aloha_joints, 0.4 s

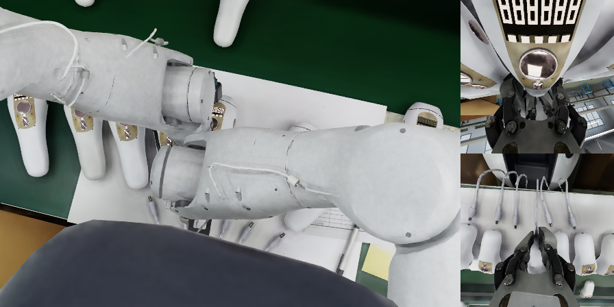R joints 15 -104 -46 -92 -74 -44 -1, 219 55 57, -16 -1 -99, -8 100 0, 9. L joints -13 -79 53 -88 -85 24 -25, 304 61 49, -24 -21 -95, 11 -98 19, 54. Camera 190 -10 974, 16 4 -99, 24 -97 0
[-0.225, -1.383, 0.917, -1.538, -1.478, 0.418, -0.430, 0.45, 0.260, -1.815, -0.810, -1.603, -1.283, -0.769, -0.023, 0.07]

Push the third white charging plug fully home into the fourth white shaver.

[-0.225, -1.383, 0.918, -1.539, -1.478, 0.418, -0.432, 0.33, 0.261, -1.815, -0.810, -1.604, -1.281, -0.772, -0.016, 0.20]
